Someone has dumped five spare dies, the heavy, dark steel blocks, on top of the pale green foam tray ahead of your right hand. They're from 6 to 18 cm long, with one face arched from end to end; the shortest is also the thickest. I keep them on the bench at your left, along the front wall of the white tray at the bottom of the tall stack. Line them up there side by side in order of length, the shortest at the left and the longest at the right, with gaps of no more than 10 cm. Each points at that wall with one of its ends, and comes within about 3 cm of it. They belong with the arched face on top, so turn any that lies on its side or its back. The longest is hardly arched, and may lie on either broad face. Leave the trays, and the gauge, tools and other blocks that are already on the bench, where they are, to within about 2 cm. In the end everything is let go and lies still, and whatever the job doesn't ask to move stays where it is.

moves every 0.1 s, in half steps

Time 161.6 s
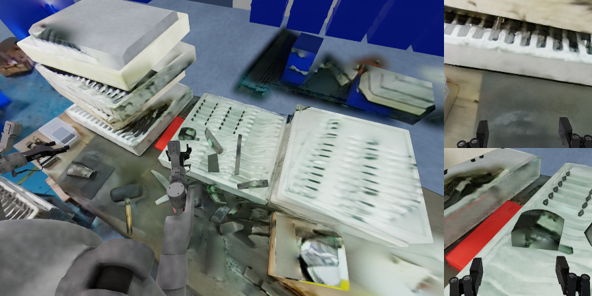C558 R454676363482528594598502518071e469667221 L322674362523557579596498473071e332670244

R503502508495492492500
R506502515490484485500
R515496527488478477500
R515496533483474472500
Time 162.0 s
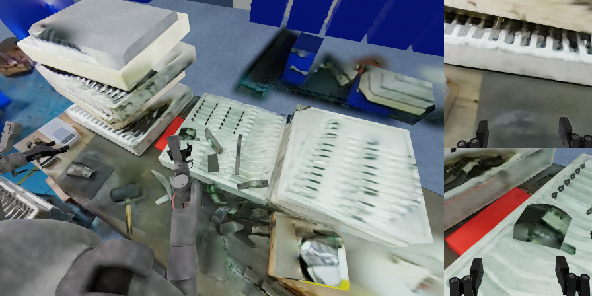C558 R454678366474540588595494531071e479666229 L322674362523557579596498473071e332670244

R520494538483472470500
R518492538485470469500
R520494538485470469500
R520494540485472469500
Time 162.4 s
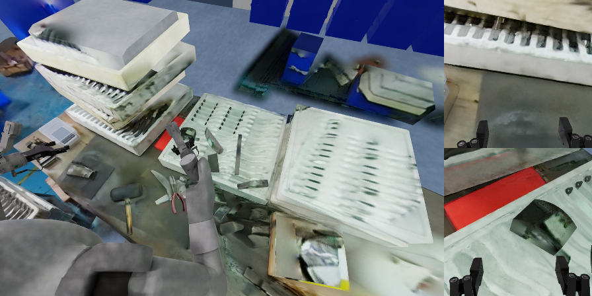C558 R456679372465557574583482553071e496659246 L322674362523557579596498473071e332670244

R524492540485472467500
R522490540483472468500
R526490541483472470500
R525486544485472469500
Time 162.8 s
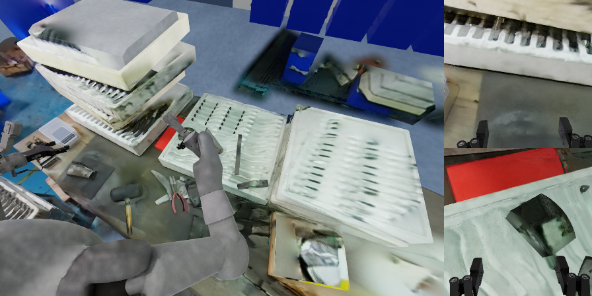C558 R459681377465575556564475573071e507646265 L322674362523557579596498473071e332670244

R527486543487472469500
R523484544485472471500
R521486544485474471500
R517484545485472471500
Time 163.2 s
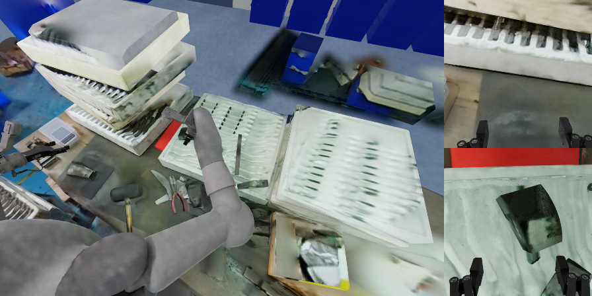C558 R464682383472588538541475588071e507633283 L322674362523557579596498473071e332670244

R513484543485470471500
R513484543485472471500e463426584
R510486541485474473500e456426579
R516484543485474473500
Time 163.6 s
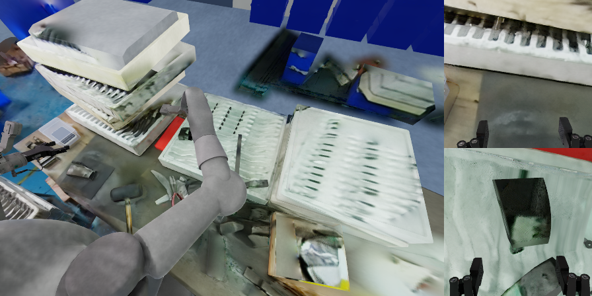C558 R467682390485597521517482597071e500621298 L322674362523557579596498473071e332670244

R510486535488478479500
R501488526490484483500
R502490516497492490500
R501488510
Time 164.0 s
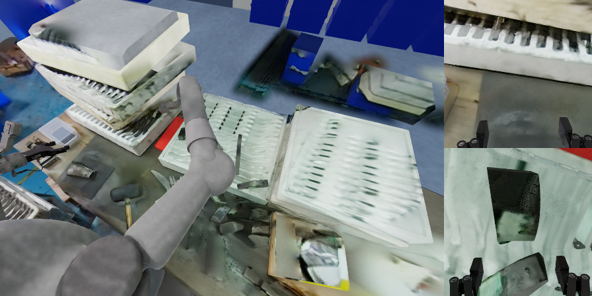C558 R468681394492599514506486599071e491612306 L322674362523557579596498473071e332670244

R500496502
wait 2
R492514503
R484528504
R472548503498498500493
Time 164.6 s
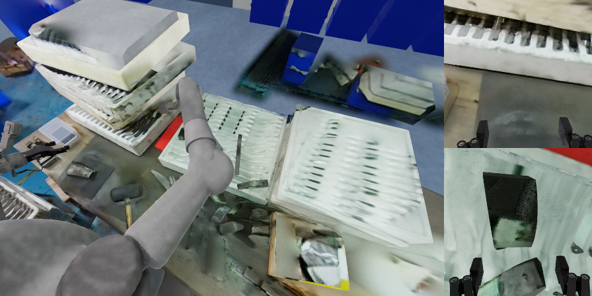C558 R466683395492599515506485599070e490613307 L322674362523557579596498473071e332670244

R466560502498498500493
R470556499498498500495e473506511
R476550499e477502510
R490534503
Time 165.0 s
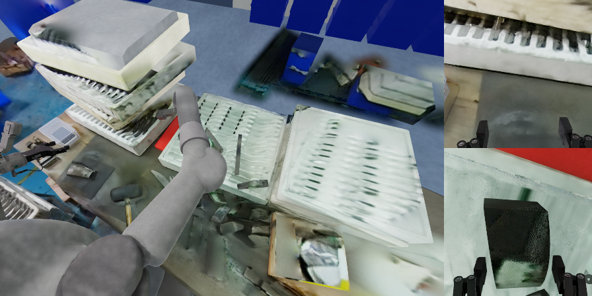C558 R461693396492599514505486599064e485615309 L322674362523557579596498473071e332670244

R486528501
R492522497498498500460
R496510496498498500460
R498504498498500500460
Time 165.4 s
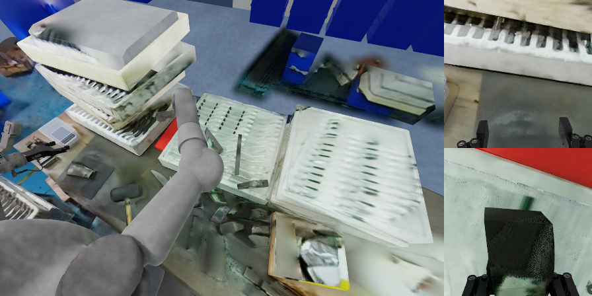C558 R460696396492599514504487599043e483616309 L322674362523557579596498473071e332670244

R498504498500500500460
R498502498500500500460
R498502500500500500460
R500486500
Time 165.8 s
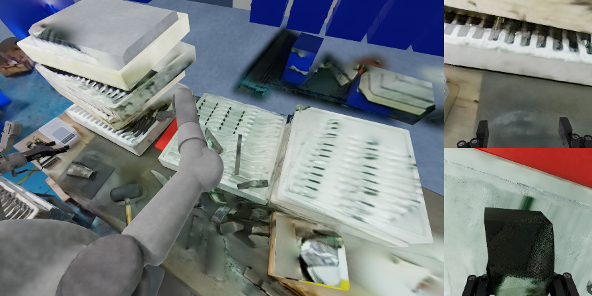C558 R460696396492599514504487599043e484616309 L322674362523557579596498473071e332670244

R498470498
R498440500
R499416506502500502461
R500408516506500501462e518442502
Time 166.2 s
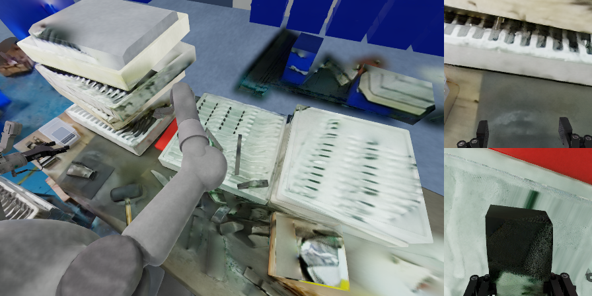C558 R459688393492599511504489599039e486613309 L322674362523557579596498473071e332670244

R500418518506500501462e514442503
R504446516
R503468514
R499482508
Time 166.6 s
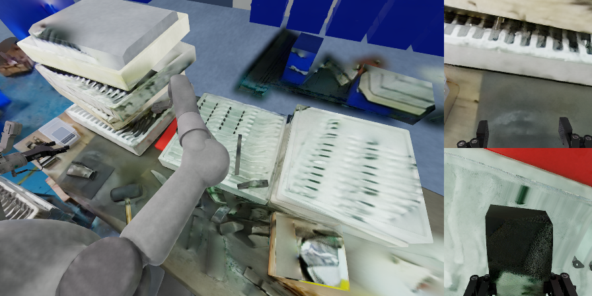C558 R460681394492599512504488599039e487607309 L322674362523557579596498473071e332670244

R499484508
R499484508
R499484508
R497486508
R496490504
R498494502
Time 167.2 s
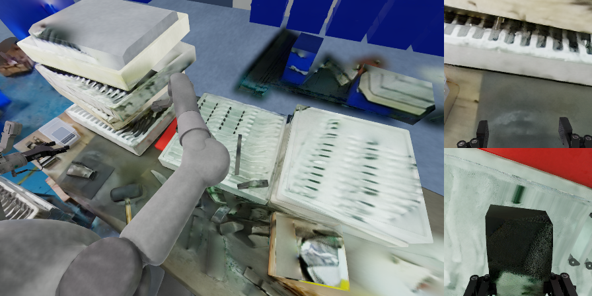C558 R460680395492599513504487599039e488606309 L322674362523557579596498473071e332670244

hold
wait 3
R486506481498494500490
R472512461494486499490
R453522433490476499490
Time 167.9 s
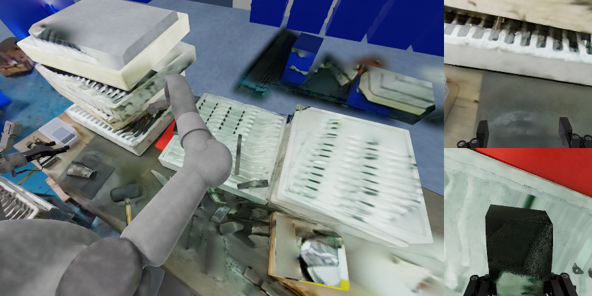C558 R455680390491599511497489599039e489606308 L322674362523557579596498473071e332670244

R445532411488470497490
R440538402486468497490e519486492
R440538404484468498490e508482497
R464540441492478497490
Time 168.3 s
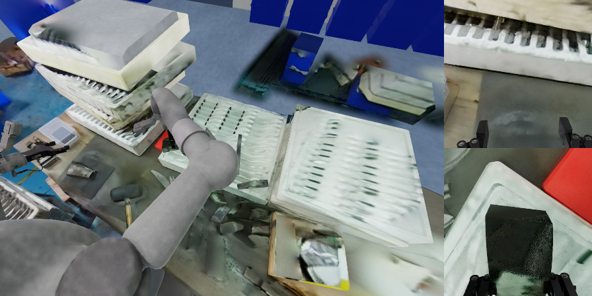C558 R443687373491600500476498597039e493605307 L322674362523557579596498473071e332670244

R481550474498490498490
R494554485
R496546484e488500505
R499526494e492490505
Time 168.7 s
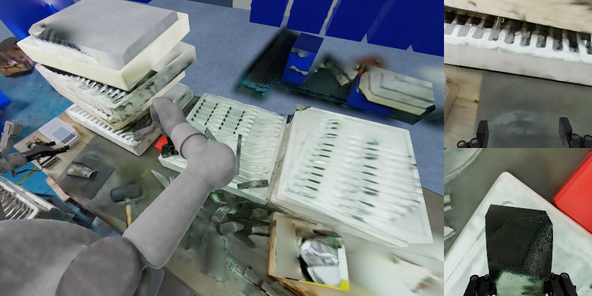C558 R441695370491600499474499596039e492606307 L322674362523557579596498473071e332670244

R504506498
R502504498
R500504496
R500504496
R500504496
R500504496
R500504498
R500504498
R500504498
R500504498
R500504498
R500504498
R500502498498500500520 L526500499500508500500
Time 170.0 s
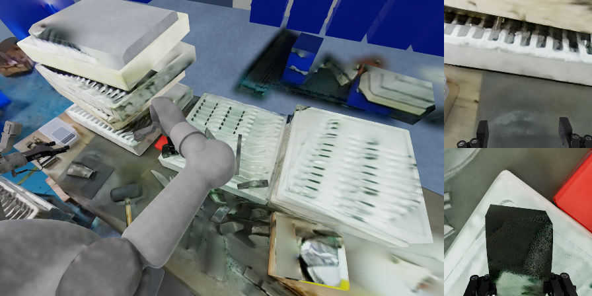C558 R441695371491600499473499596039e491606308 L323674362524557579596498472071e332670244

R500502498498500500520 L552500497498514502500
R502502496500500500518 L588500495498524502500
R504504498500500500505 L610502493498532502500
R516482502e504468500 L622502493498536504500
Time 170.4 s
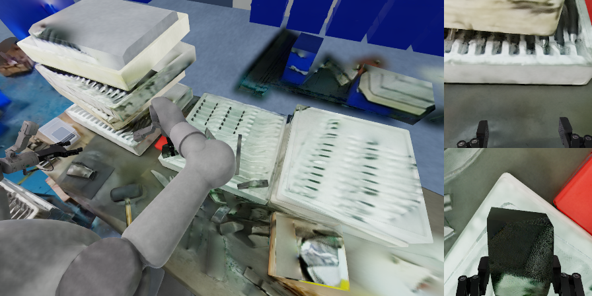C558 R441695370491600498473500596058e491605307 L341674361537558572590499456071e331670244

R527462505e508454497 L622502493498536504500
R540440514504506502500 L624500493498536504500
R543438508505512506500 L622500493498534504500e477492531
R544458495509524511500 L622500493498534502500e478492540
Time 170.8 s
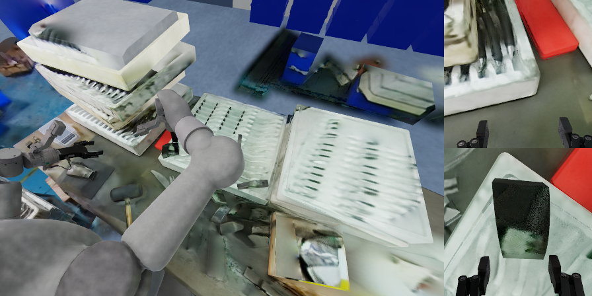C558 R448685371488599501479497598058e497598304 L367674359552560561576500435071e328669249

R541478486514532517500 L620504494496534504500
R544492477512534521500 L622502497496534504500
R543498473512536521500e575506426 L621500502498534504500
R545500471512538521500e568508421 L621498507498534502500
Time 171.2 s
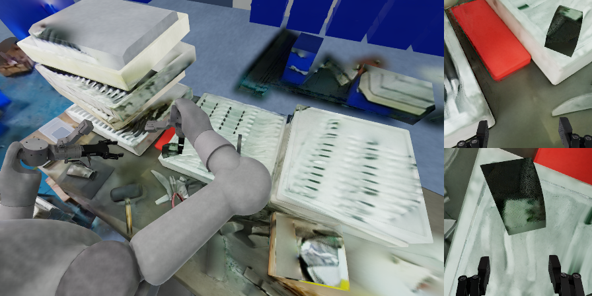C558 R455683368475596516506485599058e512599291 L391675359563563545557500418071e329667262

R545500471512536519500 L622498513498534502500e515478583
R545500473512536519505 L619498522500532502500e521470590
R543500471512536521505 L616500528500530504500
R543500469510538521500 L612498529498528504500
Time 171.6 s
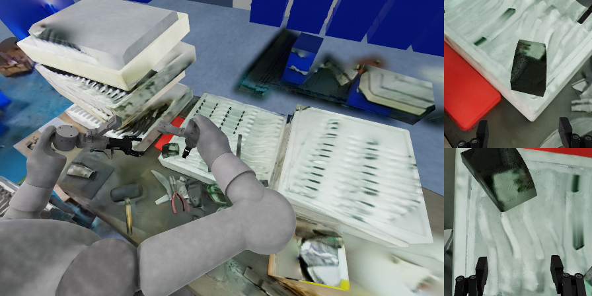C558 R463681364468589533534478591062e522601274 L416676363571565529538500407071e335661278

R545502469510538521500 L603496527498526502500
R545502469512536519500 L579498524500520502500e527456568
R545504469512536519500 L560498518500514502500e512458553
R541502470510536521500 L524502514500508504500
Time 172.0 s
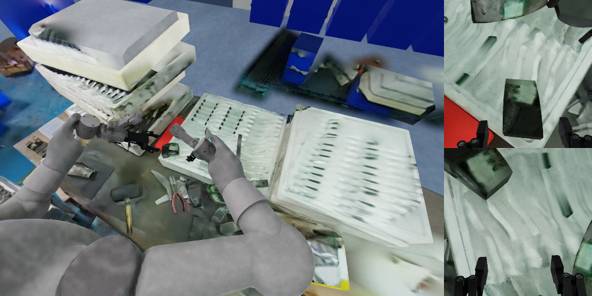C558 R471681359466579551561477576062e528601258 L430675367573565519526500403071e341654291

R543502469510536521500 L508498503
R543502469512536519500
R543504467510538519500
R541504468510536521505 Le483492506
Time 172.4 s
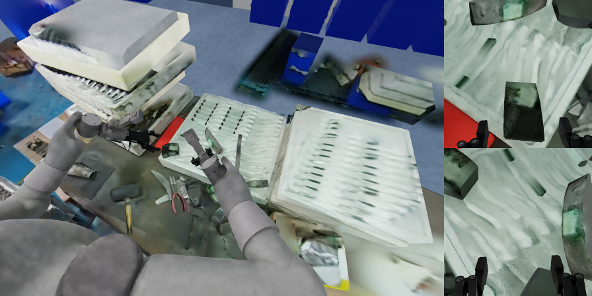C558 R479680355470568567582482555063e529599245 L431675367574565518524499403071e341653292

R541504470510536519505 Le479490508
R543504467510536519505 L494504505
R539502468512536521500
R539504470510536519500
